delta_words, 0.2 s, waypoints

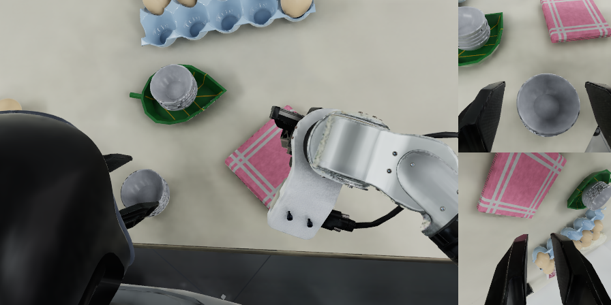R -78 619 280, -37 81 45, -82 -51 24, 19. L -279 667 264, 73 50 46, 53 0 -85, 67. Camera 727, -22 89 39, 97 24 0

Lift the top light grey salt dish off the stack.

R right 0 tipaway 0 open 1 L down 1 near 2 tipaway 0 open 1
